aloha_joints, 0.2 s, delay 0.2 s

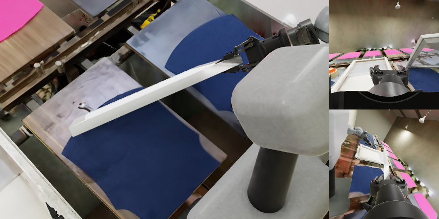R joints -2 -50 -29 131 67 23 -51, 306 -255 379, 56 69 -46, 78 -26 56, 26. L joints 99 -57 -73 -134 -42 35 19, 416 339 235, 93 -24 -27, -24 -97 0, 89. Camera -41 323 1266, 35 -37 -86, -72 -69 0
[1.721, -0.995, -1.268, -2.344, -0.737, 0.609, 0.336, 1.00, -0.028, -0.873, -0.514, 2.288, 1.169, 0.396, -0.892, 0.29]

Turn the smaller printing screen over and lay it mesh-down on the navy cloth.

[1.721, -0.995, -1.268, -2.344, -0.737, 0.609, 0.336, 1.00, -0.011, -0.868, -0.511, 2.284, 1.167, 0.396, -0.890, 0.17]
